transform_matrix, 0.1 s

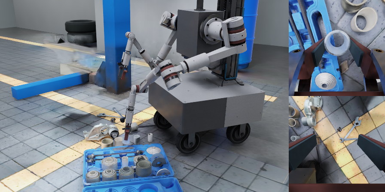R 396 -402 360, 28 1 -96, -1 -100 -1, 78. L 489 44 114, 15 -3 -99, -36 -93 -3, 46. Camera 935 1620 980, -32 -88 -34, -94 34 0
right matrix: 0.959 -0.013 0.285 0.396 -0.016 -1.000 0.009 -0.402 0.284 -0.013 -0.959 0.360; gripper: 0.078
left matrix: 0.919 -0.363 0.153 0.489 -0.363 -0.931 -0.031 0.044 0.154 -0.027 -0.988 0.114; gripper: 0.046

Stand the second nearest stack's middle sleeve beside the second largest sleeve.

right matrix: 0.959 -0.011 0.283 0.396 -0.015 -1.000 0.009 -0.402 0.283 -0.012 -0.959 0.360
left matrix: 0.912 -0.388 0.134 0.445 -0.384 -0.922 -0.053 -0.023 0.144 -0.003 -0.990 0.107; gripper: 0.035
